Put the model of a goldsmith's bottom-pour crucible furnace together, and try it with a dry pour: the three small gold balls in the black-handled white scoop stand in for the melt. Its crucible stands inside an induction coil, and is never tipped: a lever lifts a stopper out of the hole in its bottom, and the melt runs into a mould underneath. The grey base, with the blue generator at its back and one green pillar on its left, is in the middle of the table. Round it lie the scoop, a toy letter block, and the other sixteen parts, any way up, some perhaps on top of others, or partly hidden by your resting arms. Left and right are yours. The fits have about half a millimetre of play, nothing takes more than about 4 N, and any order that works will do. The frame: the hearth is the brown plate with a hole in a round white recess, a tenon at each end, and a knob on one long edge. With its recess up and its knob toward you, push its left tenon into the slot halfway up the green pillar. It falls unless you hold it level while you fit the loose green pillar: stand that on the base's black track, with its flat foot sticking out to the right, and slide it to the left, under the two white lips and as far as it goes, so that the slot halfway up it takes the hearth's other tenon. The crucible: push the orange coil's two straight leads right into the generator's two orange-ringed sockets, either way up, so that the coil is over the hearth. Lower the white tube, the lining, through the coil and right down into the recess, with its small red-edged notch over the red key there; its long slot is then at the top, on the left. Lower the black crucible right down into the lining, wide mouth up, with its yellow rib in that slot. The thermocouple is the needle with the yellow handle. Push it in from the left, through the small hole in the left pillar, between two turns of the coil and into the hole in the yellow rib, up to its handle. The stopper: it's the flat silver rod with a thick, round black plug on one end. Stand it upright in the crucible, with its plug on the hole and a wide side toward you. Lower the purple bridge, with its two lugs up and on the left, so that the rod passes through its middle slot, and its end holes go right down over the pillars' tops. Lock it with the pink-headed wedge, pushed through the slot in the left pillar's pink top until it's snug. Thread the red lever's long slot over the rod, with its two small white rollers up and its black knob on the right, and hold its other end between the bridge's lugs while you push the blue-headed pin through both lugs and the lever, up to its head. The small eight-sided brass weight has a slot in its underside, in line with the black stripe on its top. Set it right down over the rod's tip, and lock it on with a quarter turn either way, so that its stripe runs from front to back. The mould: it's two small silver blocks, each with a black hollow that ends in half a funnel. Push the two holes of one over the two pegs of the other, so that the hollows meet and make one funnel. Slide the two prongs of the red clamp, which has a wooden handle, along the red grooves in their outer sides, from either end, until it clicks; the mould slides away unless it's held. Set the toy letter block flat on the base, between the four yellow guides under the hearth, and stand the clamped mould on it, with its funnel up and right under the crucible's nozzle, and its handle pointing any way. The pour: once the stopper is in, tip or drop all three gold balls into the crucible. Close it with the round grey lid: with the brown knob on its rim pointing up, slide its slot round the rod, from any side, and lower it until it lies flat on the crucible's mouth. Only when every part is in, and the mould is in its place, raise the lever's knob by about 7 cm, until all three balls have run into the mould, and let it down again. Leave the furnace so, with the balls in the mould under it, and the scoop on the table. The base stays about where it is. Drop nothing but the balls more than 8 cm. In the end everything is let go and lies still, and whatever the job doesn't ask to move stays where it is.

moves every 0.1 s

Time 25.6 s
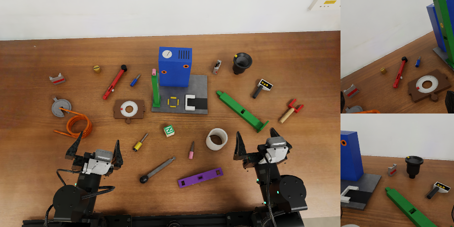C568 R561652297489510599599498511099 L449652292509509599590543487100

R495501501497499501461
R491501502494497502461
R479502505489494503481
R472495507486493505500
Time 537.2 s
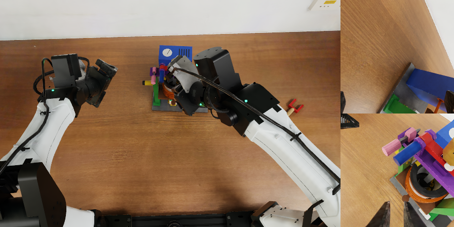C568 R502634320448571547567500574014 L447661343527573562553435554099

L470498512495508513500
L468501513495507512500
L464505513493505513500
L460508514492503513500
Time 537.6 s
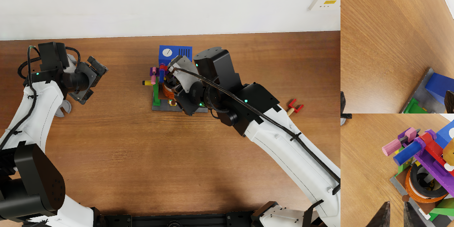C568 R502634320448571547567500574014 L437663345523583552561447558099

L457510512490502513500
L455510509489503513500
L456509508490503512500
L455511504490504512500
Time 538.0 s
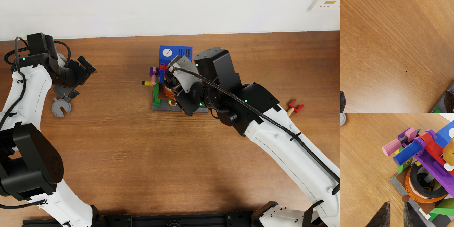C568 R502634320448571547567500574014 L425668345516591538566462565099

L455512500488504511500
L457512499488504510500
L456513496488505510500
L456513492487506509500
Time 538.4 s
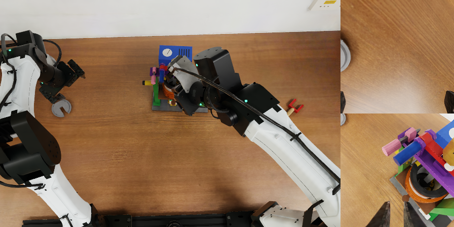C568 R502634320448571547567500574014 L413672342510597522570477568099

L459512491487507508500
L460513488487507507500
L464513487487507506500
L467512487488507505500
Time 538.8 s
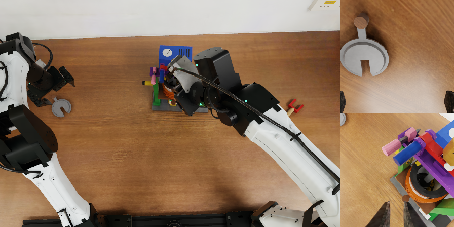C568 R502634320448571547567500574014 L403675337508599507573489567099

L474509492492506505500
L480511494495505504500
L485512495496505503500
L487513495495504502500
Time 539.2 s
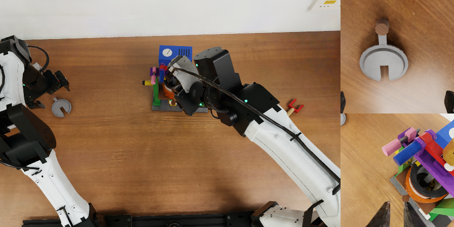C568 R502634320448571547567500574014 L397678334505600500577496564099

L489515494495503501500
L489514495495502501500
L491510497497502501500
L493510498498502502500
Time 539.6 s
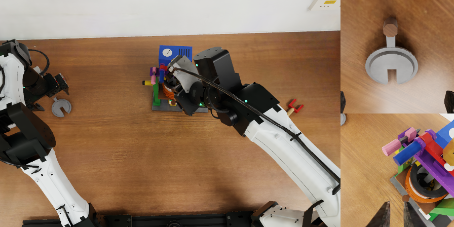C568 R502634320448571547567500574014 L395681332505600496577498563099

L494511500
L496513498
L497513497
L498510496
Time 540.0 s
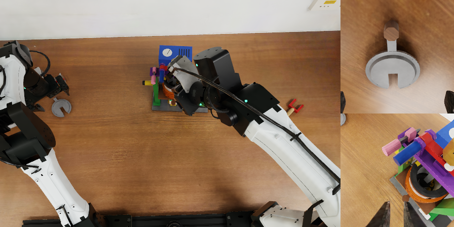C568 R502634320448571547567500574014 L395683332504600497578499563099

L498508497
L498507497
L497506498
L497506498
L497506498
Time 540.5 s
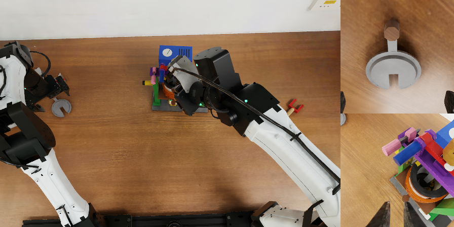C568 R502634320448571547567500574014 L395683332504600496578499563099

L498505498
L498505498
L499505499
L499504499
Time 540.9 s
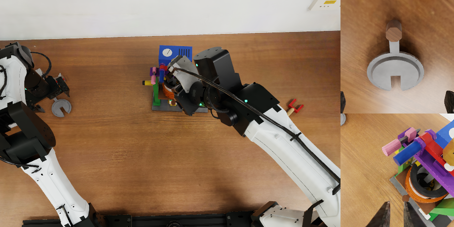C568 R502634320448571547567500574014 L394684332504600495578500562099

hold
hold
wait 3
L500503501
L501508501
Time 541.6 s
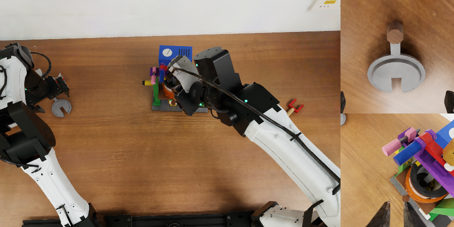C568 R502634320448571547567500574014 L394685332503600495578500562099

L502514499
L503517497
L503515497
L503512498499499499500
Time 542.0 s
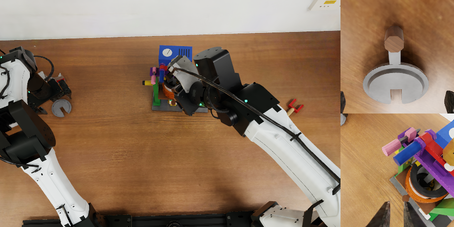C568 R502634320448571547567500574014 L394689332503600496578500562099

L503511498
L503511498
L503511498
L503510498
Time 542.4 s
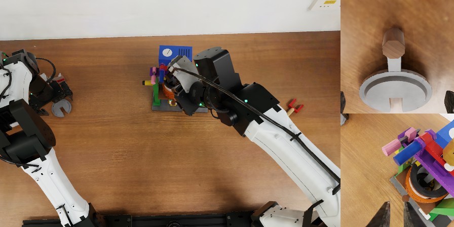C568 R502634320448571547567500574014 L394692332503600495578500562099

L503508498
L503507498
L503505498
L503504498
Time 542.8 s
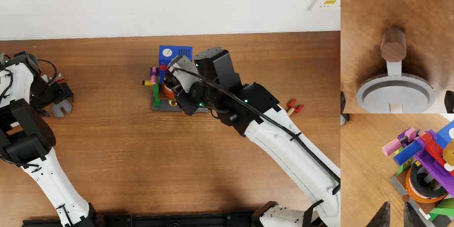C568 R502634320448571547567500574014 L394694332503600495578500562099

L502502499
L502502499
L502501499
L502502499
L502501500499499499460
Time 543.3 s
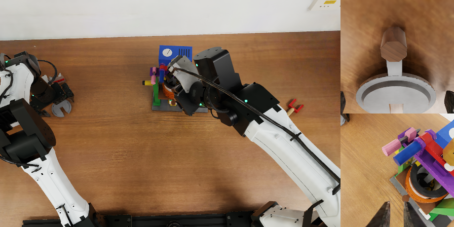C568 R502634320448571547567500574014 L394694331504600495578500562088

L502501500500499499460
L501500501500499500460
L501499501500499500460
L501499501500499500460
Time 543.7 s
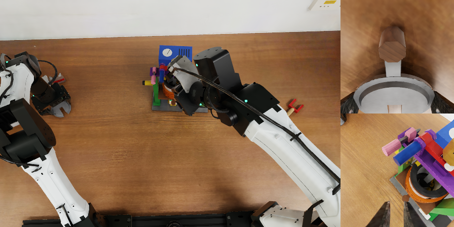C568 R502634320448571547567500574014 L394694331504600495578501562071

L501499500500499500460
hold
hold
hold
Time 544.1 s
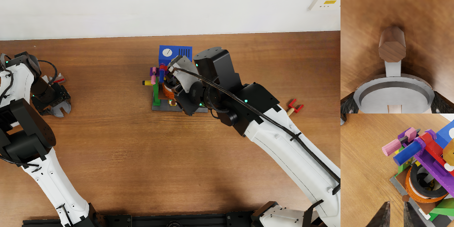C568 R502634320448571547567500574014 L394694331504600495578501563071

hold
R498497499498500502516 L500494500
R496495499496501504516 L500488500
R491489499491503508508 L500478501
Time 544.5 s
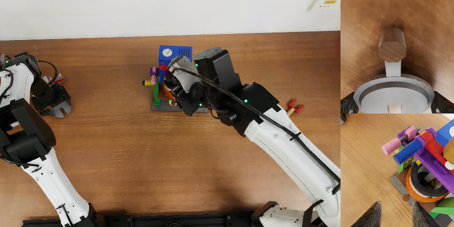C568 R502634320448572547568501573029 L395694331504600493577501563071

R485482499486504512500 L499469504
R481473499484506517500 L497469510505502502490
R480469498482507519500 L497473512507502502490
R481470496481507519500 L503474516510505503490
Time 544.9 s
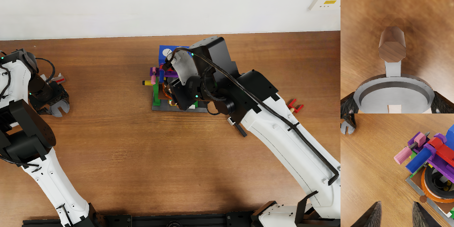C568 R498629320443573537571522567029 L395690330505599491577501564071

R481471497480507519500 L508470520514508504490
R482472495479507518500 L517462524519511505490
R482471495478507517500 L525453526522515506490
R483471494478506517500 L531446526524517506490
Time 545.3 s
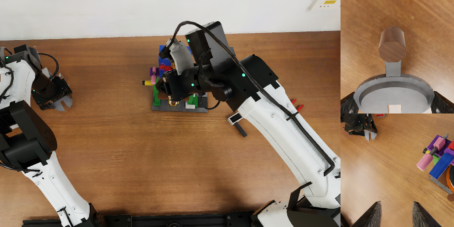C568 R492623318435571527571544555029 L399686336500600506581497558071

R484471494478506517500 L533446523524518506490
R485472492477506516500 L535448518524518505490
R487471492476506515500 L536450515523519505490
R488471492476506515500 L537450511523519505490
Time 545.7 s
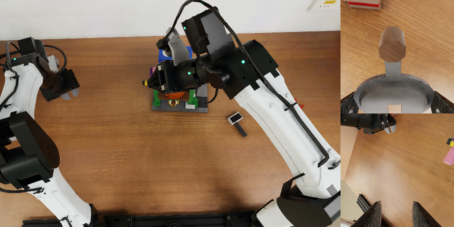C568 R487617315428568515567563538029 L408675342496595530589490544071

R489471492476506514500 L538450510524520506490
R490472492476507513500 L539450506524520506490
R491473492475507513500 L540450503523520506490
R492474491475506512500 L541451499523519507490
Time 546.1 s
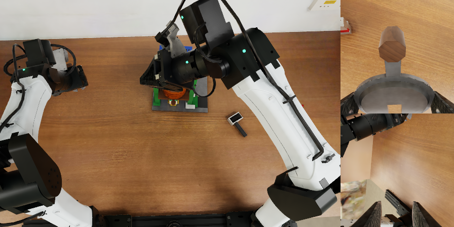C568 R484610313422563505562576516029 L419664345497586551595487527071

R491475490475505511500 L541452497523519507490
R487483493481504510500 L542453492523519507490
R482491494485503508500 L541454490523519507490
R484497496490501505500 L541456486523519507490
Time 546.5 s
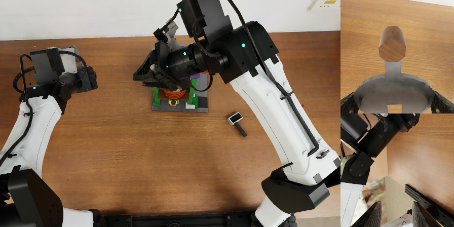C568 R480606311418557500557582500029 L431654344502572570599488509071

R484504495492500503500 L541457484524519507490
R489504497495499502500 L529467487517515506490
R494502497496500501500 L529469485517514506490
R498503497496499501500 L531467483520515507490
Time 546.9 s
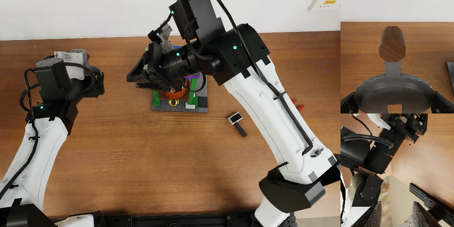C568 R477606311417555498555583497029 L439647340508558581600492496071

R498503497497499501500 L527472484516513506490
R498503497497499501500 L528468481517513507490
R498503497497499501500 L530468478520514507490
R499500497 L526474480516512506490
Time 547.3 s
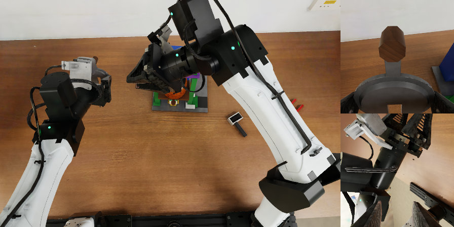C568 R477607311417555497555583496029 L447641335515545588599498485071

R499500498 L527473477518513506490
L529473474520514507490
L525478477516512507490
L525476475518512507490
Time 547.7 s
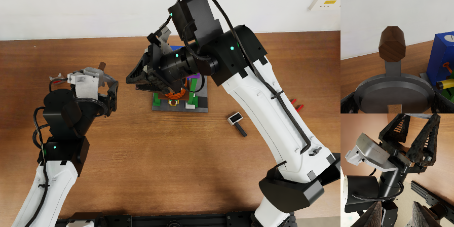C568 R477607310416555496555583495029 L453636329522531593597504476071

L524477473519512507490
L523481473516511506490
L520481476515510506490
L518483478515509506490
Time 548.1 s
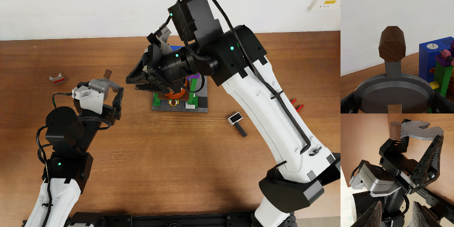C568 R477607310416555496555584495029 L459632323528518594595511469071

L517485478514508506490
L515486480512507505490
L513487483511507505490
L510488487510506504490
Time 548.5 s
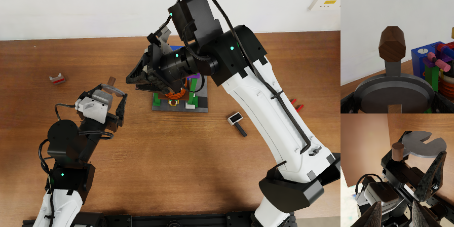C568 R477607310416555496555584495029 L461631319532512594593515467071

L510489488509505504490
L510489487509505504490
L510488486509505504490
L509487486510505504490
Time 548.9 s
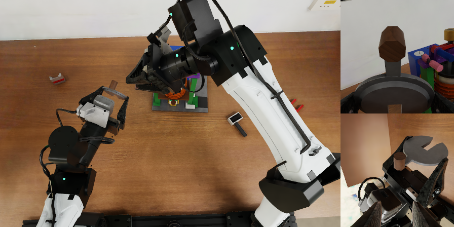C568 R477607310416555496555584495029 L463630316534507594592518465071

L509488488509505504490
L508490491507504504490
L507491493506503504490
L506491493506503504490
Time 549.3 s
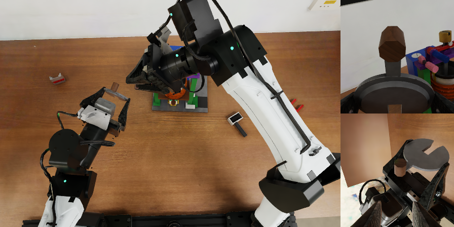C568 R477607310416555496555584495029 L464630315536506593591519464071

L504491493506503503490
L504491494506502503490
L504492495504502503490
L503496497502502502490
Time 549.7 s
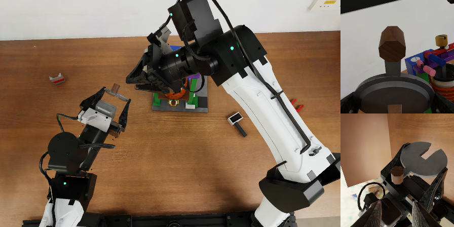C568 R477607310416555496555584495029 L465628314537502593590523463071

L501498499
hold
hold
hold
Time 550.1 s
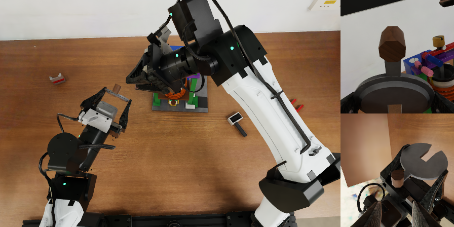C568 R477607310416555496555584495029 L465627314539502592589524462071

hold
R497501499
R494504499
R487509498
R484511497500501499500
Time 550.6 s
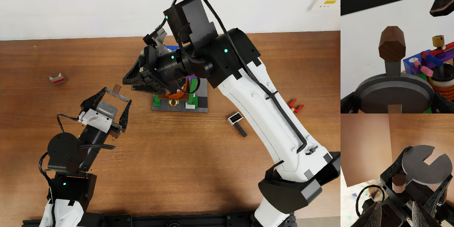C568 R475609311416554496554584496029 L465628314539502592589524462071

R488509497
R490508498499502498500
R491507501499503498500
R491507501
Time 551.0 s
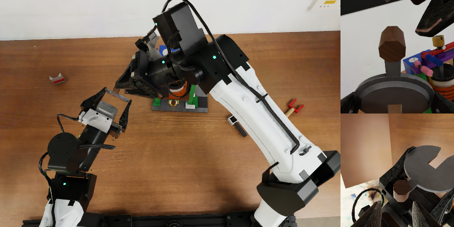C568 R470611309416554496554584497029 L465628314539502592589524462071

R493508501
R494509502
R493509502
R492511502
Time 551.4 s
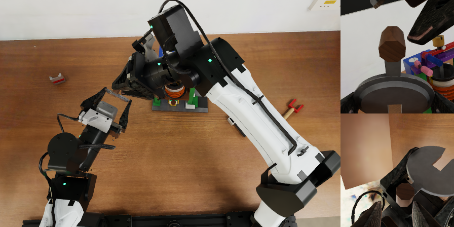C568 R468611309416554497554584497029 L465628314539502592589524462071

R492512502
R493512503
R494512504
R495512504
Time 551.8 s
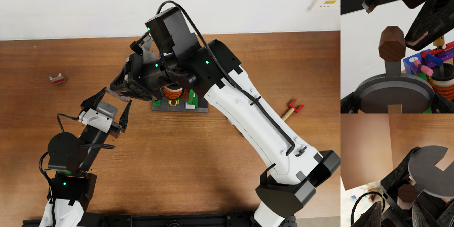C568 R467612309416554497554584496029 L465628314538502592589524462071

R495511503
R495511503
R495511503
R495511503
R496510503
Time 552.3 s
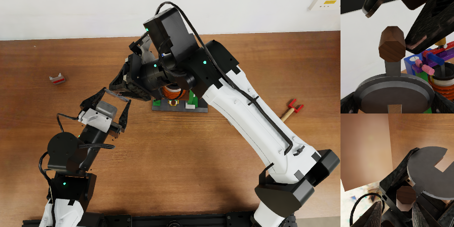C568 R466613309416555497555584496029 L465628314538503592590524463071

R497508502499500499470 L500498499
R501502502500500500470
R502497501501500501483 L502498499
R501497500501500501483 L502498499
R501497500501500501483 L502498499
R502497500 L502498499
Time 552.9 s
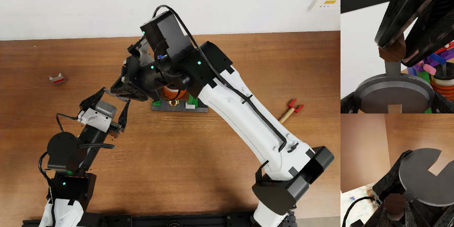C568 R465616309417556497556583495017 L464628314537503593590524463071

R502497500 L502498499
R502497500 L502498499
R502497500 L502498499
R502497500 L502498499
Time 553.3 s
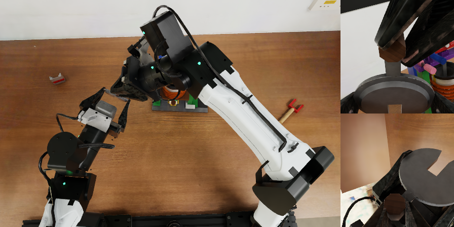C568 R465616309417556497556583495017 L464628314537503593590524463071

R501497500 L502498499
R501497499 L502498499
R501497499 L502498499
R501497499 L502499499
R501497499 L502499499
R501497499 L502499499
R500498499
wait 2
R500499500500500500514
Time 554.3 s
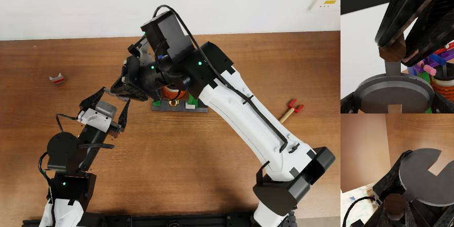C568 R466615309417556497556583495018 L465628314537502593590524463071

R500499500500500500509
R500499500500500500506
L498501501
L498502501
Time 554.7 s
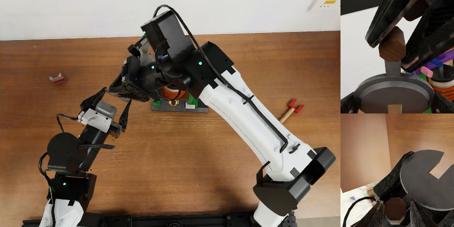C568 R466615309417555497556583495026 L465627314539502592590523462071

L498502501
L498501501
R501499502 L498502501
R502498504 L498501501
R501498505 L498501501
R501497508 L497501501
R500497510 L496501502
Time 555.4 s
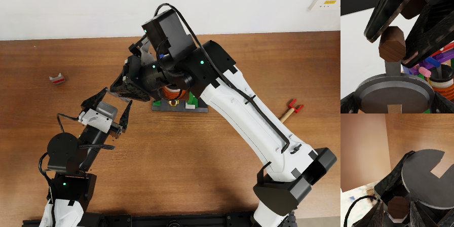C568 R466614309417555497556583496026 L466627313540502592589523461071

R499499510500499501500 L496501502
R498504509 L496501502
R498506508 L496502502
R498506507 L496501502
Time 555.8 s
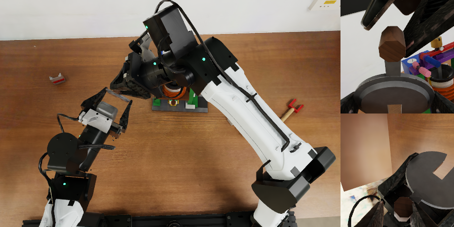C568 R467613310416555497555583497026 L466627313540502592589524461071

R498506507 L497501501
R498506507 L498501501
R499505506
R499504503
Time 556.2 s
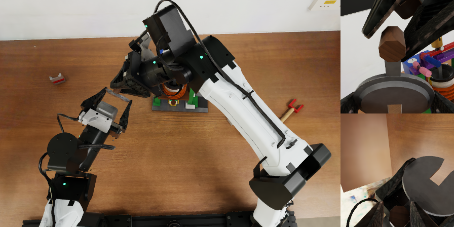C568 R466614312417555496555583496026 L466627313540502592589524461071

hold
hold
hold
hold
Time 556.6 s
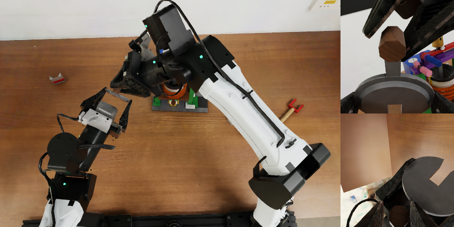C568 R466614312417555496555583496026 L466627313539502592589524462071

hold
hold
R500500500500500500474
R500500500500500500474
R500499500500500500487
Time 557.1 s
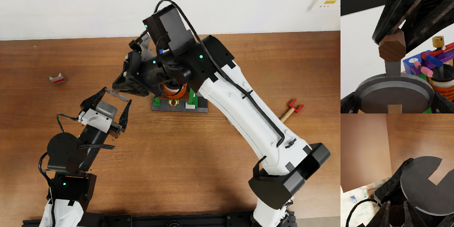C568 R466615312417555496555583496014 L465627314539502592589524462071

R500499500500500500487
R500499500500500500487
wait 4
L501501500500500500514
L500501500500500500512
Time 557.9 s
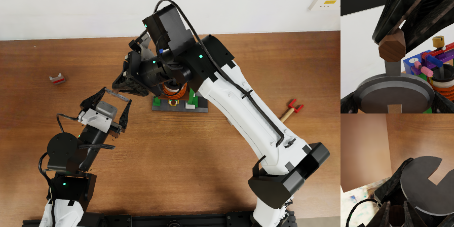C568 R466614312417555496555583496014 L465627314539502592589524462077

L500501500500500500510
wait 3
L497501495
L494501491500499500500
R500502499503499499490 L489500477
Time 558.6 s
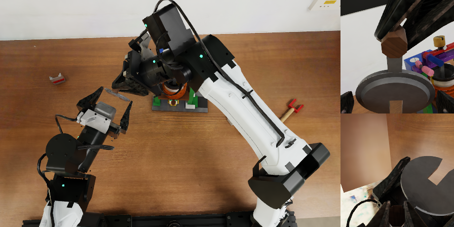C568 R466614312417555496555583496014 L464627312537502593590524463082

R500504497506499499490 L485501465
R500504497506499498490 L490503471
R505508496512500496490 L496504475500503500500
R510507494518499496490 L497510478498503501500
